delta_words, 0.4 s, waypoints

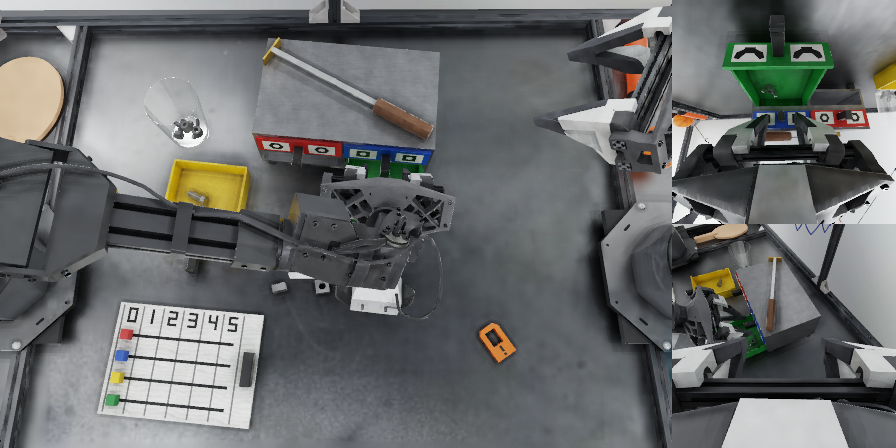R 220 423 267, -68 62 40, 50 -1 87, 76. L 59 599 248, 7 71 70, -99 0 11, 44. Camera 688, -1 96 29, 100 1 0

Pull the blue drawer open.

R right 0 tipaway 0 open 1 L right 2 down 2 away 11 tipaway 1 tipright 1 open 1
